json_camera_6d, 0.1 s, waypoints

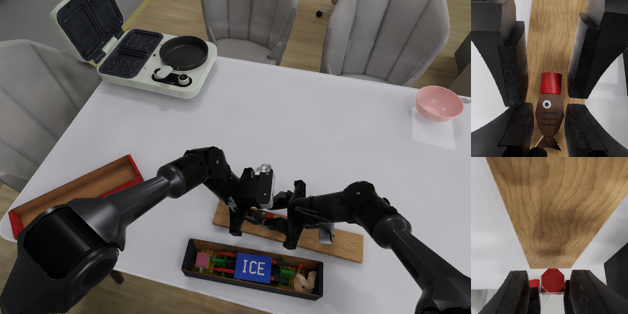R 80 134 678, -69 24 68, -24 81 -53, 29. L 51 127 675, 52 57 64, -24 81 -53, 20. Camera 695, 0 -55 -83
{"right": {"position": [0.080, 0.134, 0.678], "rotation": [0.685, 0.531, 0.499, -0.242, 0.811, -0.533], "gripper": 0.029}, "left": {"position": [0.051, 0.127, 0.675], "rotation": [0.819, -0.125, -0.559, -0.239, 0.813, -0.531], "gripper": 0.020}}

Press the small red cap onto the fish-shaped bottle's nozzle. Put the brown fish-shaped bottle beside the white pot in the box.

{"right": {"position": [0.100, 0.131, 0.665], "rotation": [0.682, 0.533, 0.501, -0.243, 0.811, -0.531], "gripper": 0.030}, "left": {"position": [0.047, 0.125, 0.677], "rotation": [0.823, -0.130, -0.552, -0.226, 0.817, -0.530], "gripper": 0.015}}
